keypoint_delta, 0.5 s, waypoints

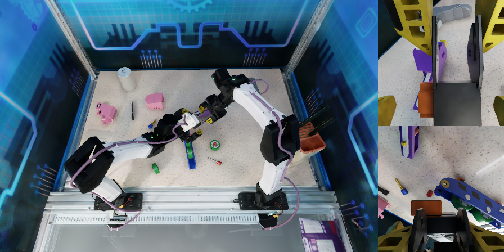R 59 782 494, -50 87 -1, 56 31 -76, 40. L 6 803 477, 65 40 64, 56 31 -77, 89. Camera 951, -1 87 49, 100 2 0

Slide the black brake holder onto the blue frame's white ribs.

R500500500507504490493496510 L507507507503501495498500503
